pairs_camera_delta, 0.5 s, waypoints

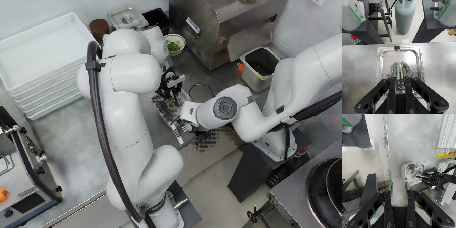R 74 45 1184, -24 18 95, -50 -87 4, 42. L 14 -59 1362, 29 82 49, -83 47 -30, 20. Camera 1233, 0 -53 -85

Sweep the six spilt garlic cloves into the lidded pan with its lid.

R: position x=+0 y=+0 z=+0 grip=-1 | L: position x=-11 y=-44 z=-43 rotation rx=-0.9 ry=+0.5 rz=-0.4 grip=+1
